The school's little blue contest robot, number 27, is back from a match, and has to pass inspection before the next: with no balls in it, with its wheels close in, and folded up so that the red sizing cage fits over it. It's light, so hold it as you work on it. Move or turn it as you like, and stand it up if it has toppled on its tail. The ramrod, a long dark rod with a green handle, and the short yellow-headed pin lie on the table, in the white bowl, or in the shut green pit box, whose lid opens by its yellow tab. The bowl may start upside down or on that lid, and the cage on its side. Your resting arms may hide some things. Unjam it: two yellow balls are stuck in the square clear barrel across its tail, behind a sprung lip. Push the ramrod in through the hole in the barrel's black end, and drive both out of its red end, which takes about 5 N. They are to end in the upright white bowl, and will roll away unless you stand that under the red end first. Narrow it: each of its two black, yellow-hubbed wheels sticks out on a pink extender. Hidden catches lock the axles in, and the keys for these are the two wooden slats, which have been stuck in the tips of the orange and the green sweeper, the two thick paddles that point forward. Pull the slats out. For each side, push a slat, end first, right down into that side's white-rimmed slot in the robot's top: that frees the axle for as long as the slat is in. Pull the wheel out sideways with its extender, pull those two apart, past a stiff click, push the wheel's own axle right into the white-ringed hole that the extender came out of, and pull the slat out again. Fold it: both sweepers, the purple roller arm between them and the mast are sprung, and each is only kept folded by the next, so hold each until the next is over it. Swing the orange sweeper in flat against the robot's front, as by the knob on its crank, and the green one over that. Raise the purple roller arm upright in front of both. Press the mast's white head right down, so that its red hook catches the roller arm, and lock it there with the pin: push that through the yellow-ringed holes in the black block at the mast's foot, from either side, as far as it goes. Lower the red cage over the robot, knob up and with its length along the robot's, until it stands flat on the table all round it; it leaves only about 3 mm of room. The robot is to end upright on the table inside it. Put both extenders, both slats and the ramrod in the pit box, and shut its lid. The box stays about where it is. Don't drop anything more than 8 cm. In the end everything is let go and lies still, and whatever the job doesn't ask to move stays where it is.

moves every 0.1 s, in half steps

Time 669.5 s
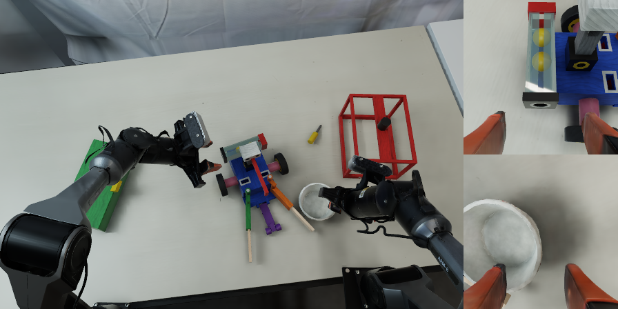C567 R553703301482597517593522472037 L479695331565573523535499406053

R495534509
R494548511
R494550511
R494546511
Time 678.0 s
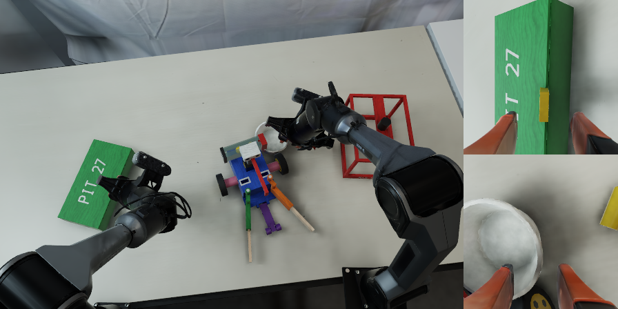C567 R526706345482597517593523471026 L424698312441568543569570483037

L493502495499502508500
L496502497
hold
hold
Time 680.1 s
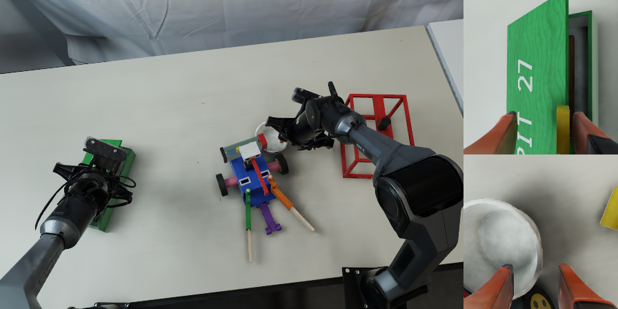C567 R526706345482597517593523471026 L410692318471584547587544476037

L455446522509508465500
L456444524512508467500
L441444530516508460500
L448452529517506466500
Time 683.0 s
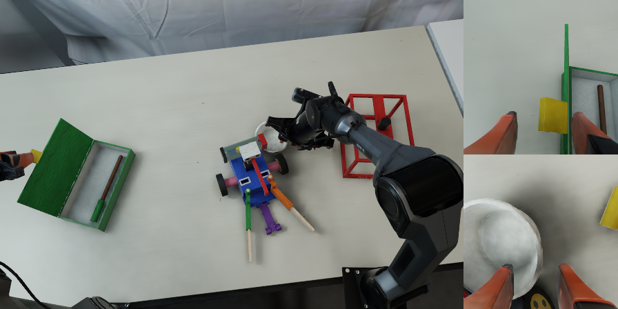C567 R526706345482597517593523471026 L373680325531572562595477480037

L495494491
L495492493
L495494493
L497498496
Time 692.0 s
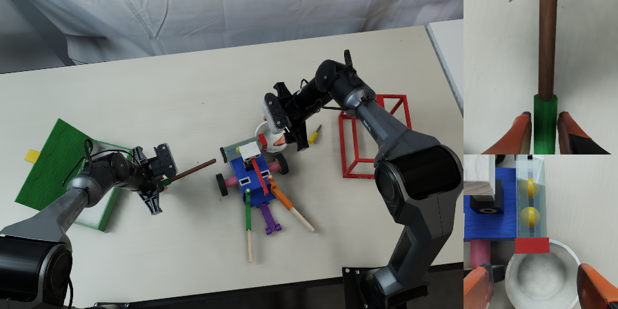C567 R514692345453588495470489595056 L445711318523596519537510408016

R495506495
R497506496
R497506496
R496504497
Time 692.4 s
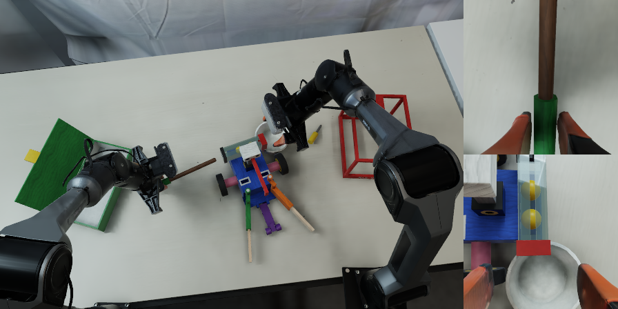C567 R514693345452588494470490595056 L445711318523596519537510408016

hold
hold
hold
hold
R494514497496498499500 L507502505500500498490
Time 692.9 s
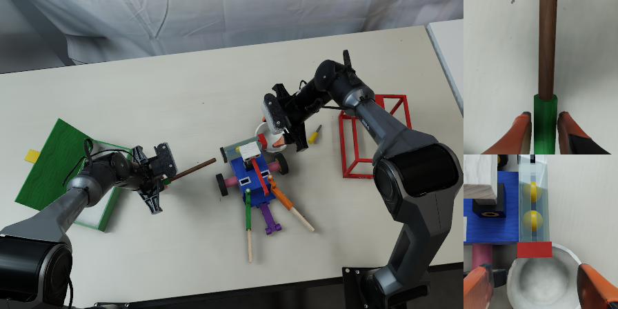C567 R513693344452587493470491595056 L445711318523595519537510408016

R487528494494498501500 L515502510
R477542491488496500500 L517502510503500496490
R467552488486494500500 L519502511
R469546490488494500500 L513502508
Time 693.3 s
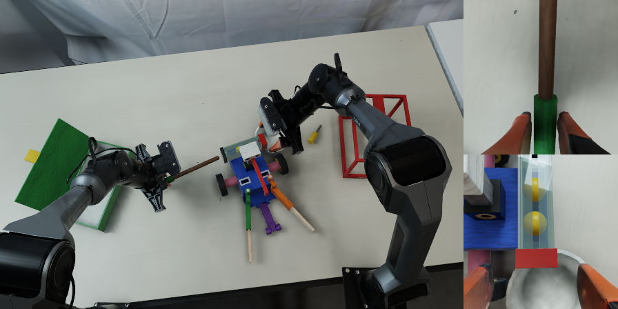C567 R511700343452587487469497595056 L447711320523595520537511408016

R473534488492494501500 L507502505
R483516494 L504500503
R490506497
R494502499
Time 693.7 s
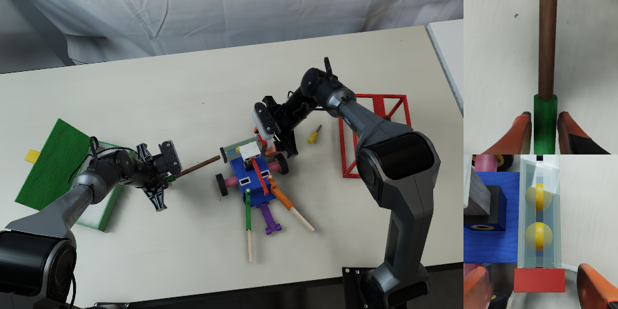C567 R509703342452586483467500594056 L448711320524595520537511408016

R494500497
R494500497
R494500497
R496500499
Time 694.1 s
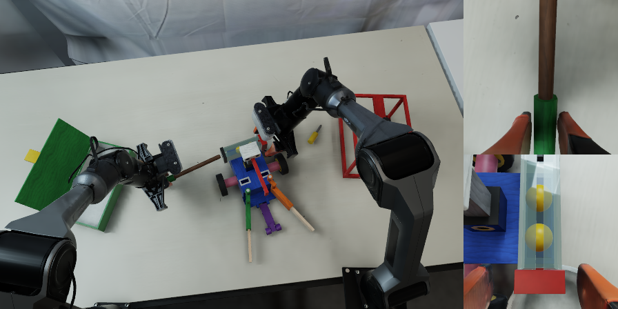C567 R508703342452586483466500594056 L448711320524595520538510408016

hold
hold
R500500502500500500460
R500500502500500500460
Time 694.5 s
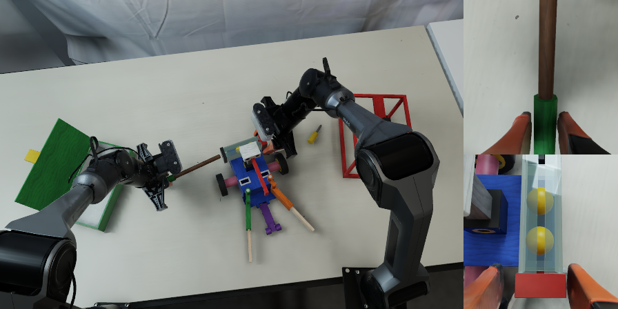C567 R508703342452586483466500594036 L448711320524595520538510408016

R500500502500500500460
R500500498500500500470
R500500500500500500470
R500500498500500500470
R500500498
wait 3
L504498501
L508498499500502500490
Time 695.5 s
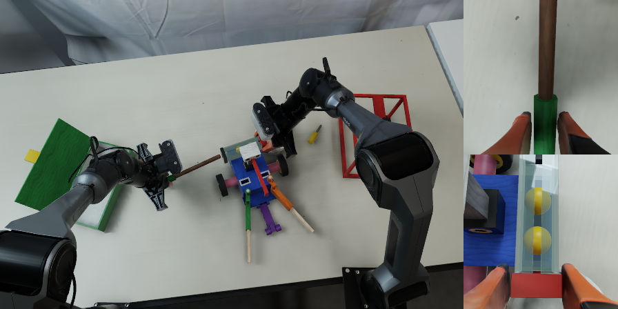C567 R508703342452586483466499594031 L448711321524595521537510408016

L508500499
L508502501
L506504501
L504506501
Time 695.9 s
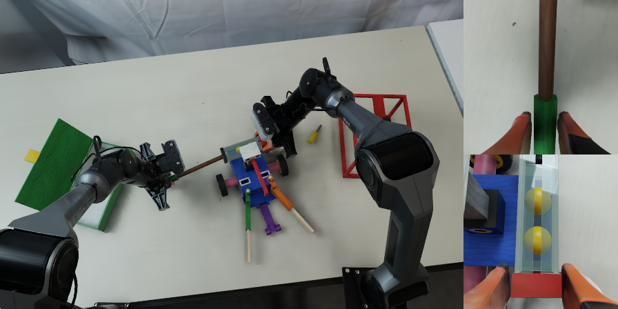C567 R508703342452586483466499594031 L450711321524595520536510407016

L502508500
L504506501
L506504501
L506504501
L510502501
L512502502
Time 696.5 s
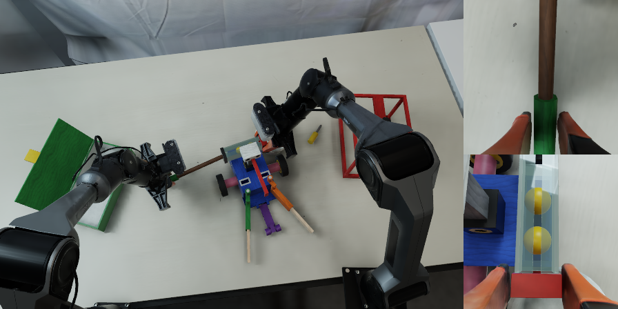C567 R508703342452586483466499594032 L450711321524595520537510408016

L510502501
L506502501
hold
hold
hold
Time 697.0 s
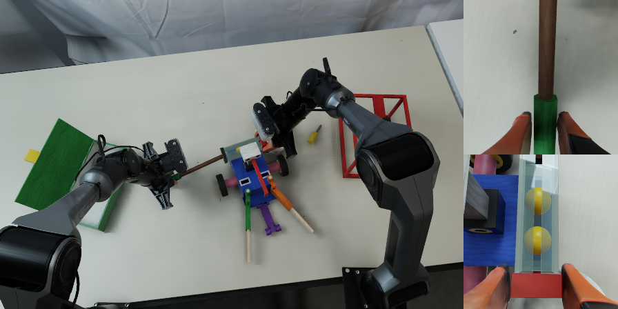C567 R508703342452586483466499594032 L451711321525595521537510408016

hold
hold
hold
hold
L504482501494502513490
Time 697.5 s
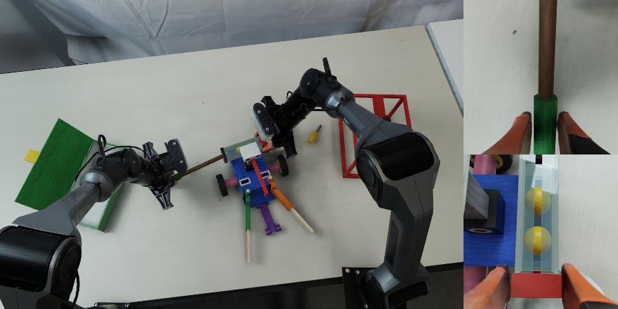C567 R508703342452586483467499594032 L451711322524595521537511408016

L510460503490502527490
L517446506485500536490
L527444506485498538490
L536462505488496527490
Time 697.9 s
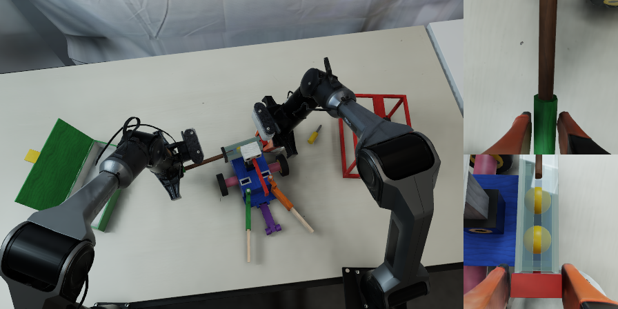C567 R508703342452586483467500594032 L456704324506599514533511406016

L537478507494496513490
L547488512500498502490
L552490517
L552490515503500496490
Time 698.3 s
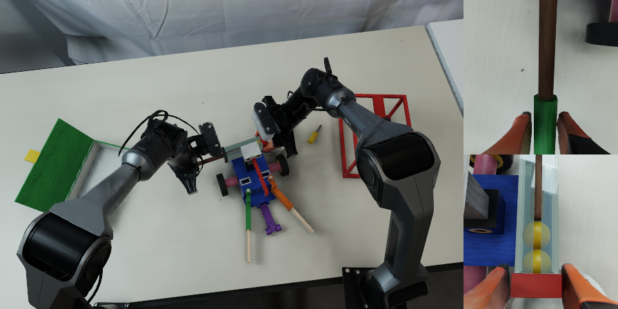C567 R508703342452586483467500594032 L464703326503599513534512407016

L550490515
L533490509
L537490511
L533490510
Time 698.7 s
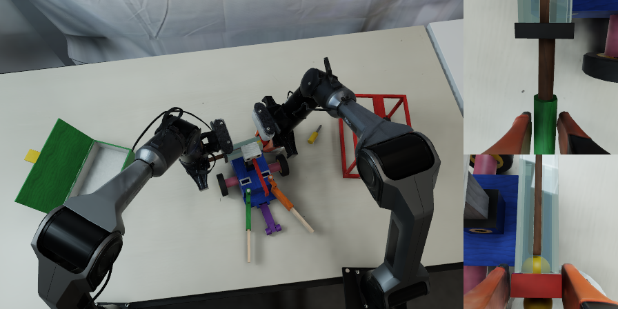C567 R508703342452586483467500594032 L469702328503599514533512406016

L529490508
L527490508
L525492507
L521492507500500500490
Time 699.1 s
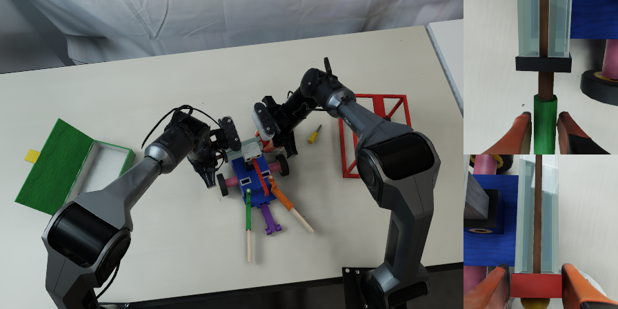C567 R509703342452586483467500594032 L474702330503599514533512406016

L516494504
L516494502498498500490
L514494502
L510494501
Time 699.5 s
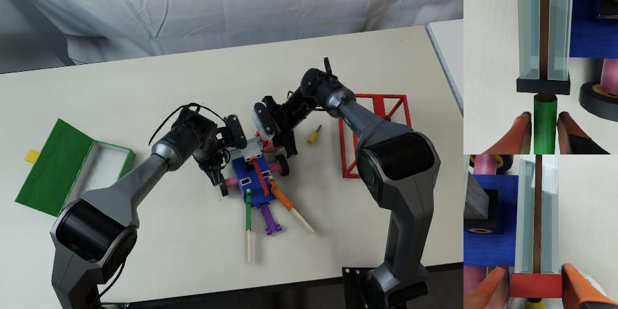C567 R508703342452586483467500594032 L477702331503599514534512407016

L504494499
L500496498
L498496498
L498496498
L498496498
L498496498
L498496500
L498496500
L498496500
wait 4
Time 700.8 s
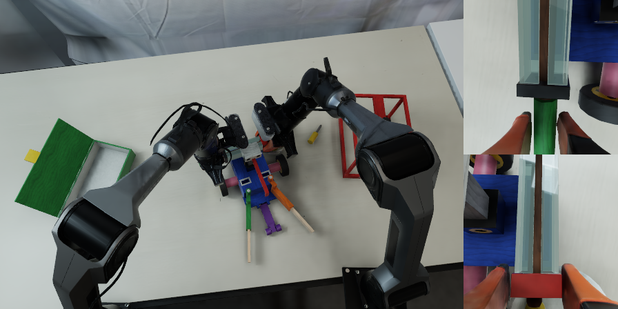C567 R508703342452586483467499594032 L477702331503599513534512407016

L481498493500500502490
L461500487
L429502474
R501502504 L404506467497500504490
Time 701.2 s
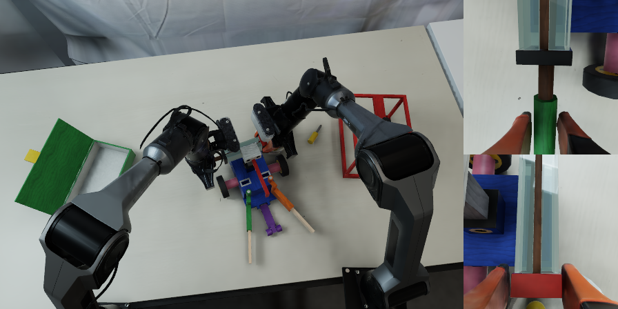C567 R508703342452586483465499594032 L470702327502599512534511407016

R503502504 L390506465
R503502504 L389506467
R502502502 L399506470
L409506472
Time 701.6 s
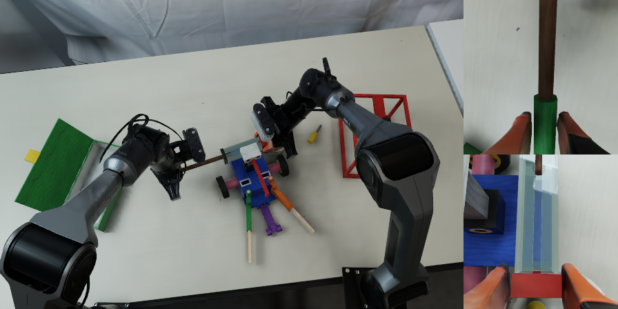C567 R508703342452586483465499594032 L452702321500599511534510406016

L430506478
L448506485
L473504492
L488504496
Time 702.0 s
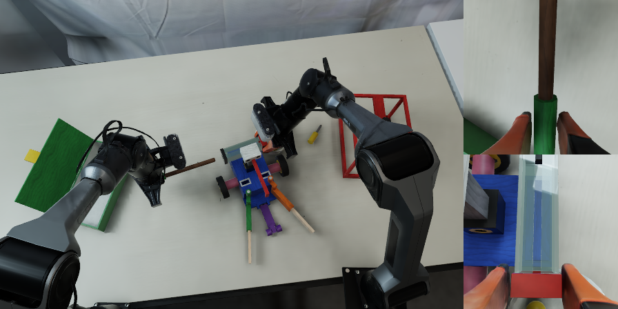C567 R508703342452586483465500594032 L443702318501599511533510406016

L498504500
hold
hold
L498504502
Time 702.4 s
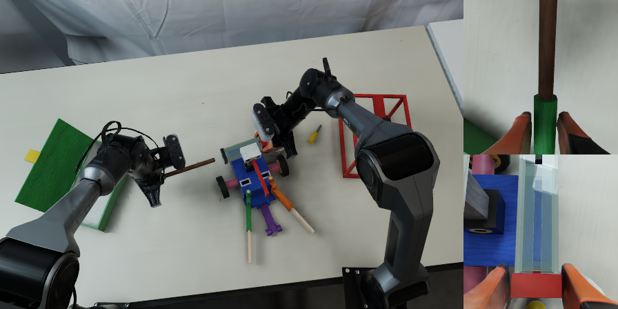C567 R508703342452586483466500594032 L443702318501599511533510406016

hold
hold
hold
hold
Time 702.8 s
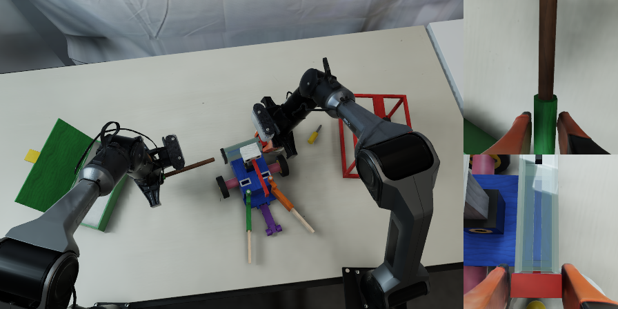C567 R508703342452586483466500594032 L443702319502599512534511407016

hold
L470500498498486500490
L442502496498472500490
L397502486496450497490
L368504476496434497490
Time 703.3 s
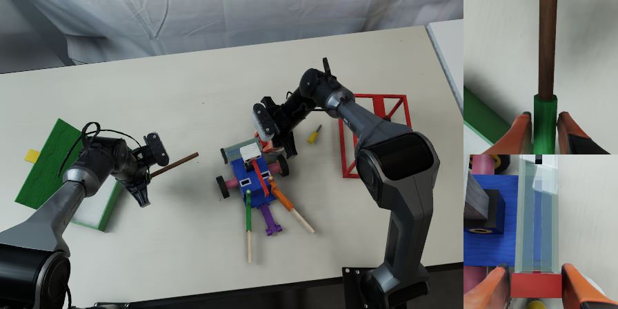C567 R508703342452586483466500594032 L432703317500599511550509414016

L355506464496426497490
L357506454496422497490
L374506447496428497490
L387506442496432497490
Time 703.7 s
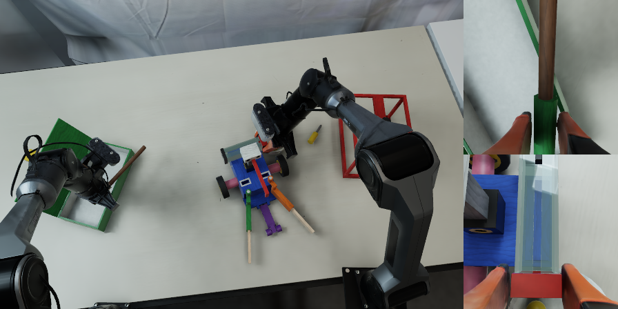C567 R508703342452586483466500594032 L409703309498600508582506443016

L429504460496458497490
L466504481498478500490
L491514495500494502490
L498524498
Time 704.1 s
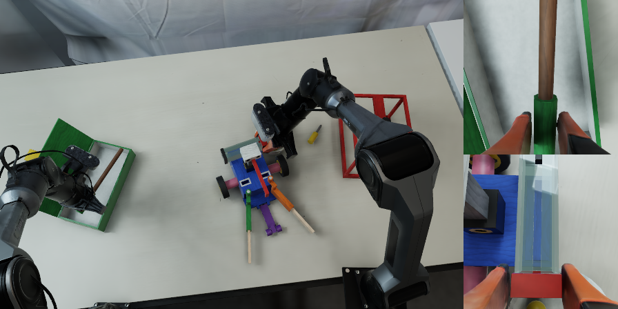C567 R508703342452586483466500594032 L402704306498600508589506455016

L498546500
L498564500
L500564500
L500554500
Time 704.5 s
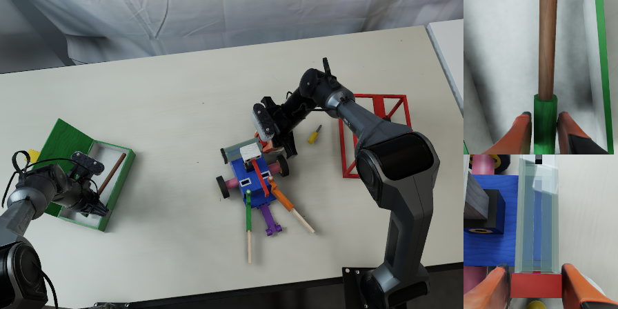C567 R508703342452586483466500594032 L402713306497600508590506456016

L500532500
L502518500
L502510498
L502508498
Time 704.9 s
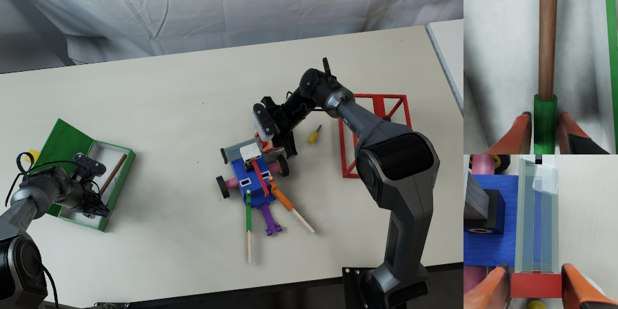C567 R508703342452586483466500594032 L401715306497600509590507456016

L504508497
L504508497
L502506498
L502504498
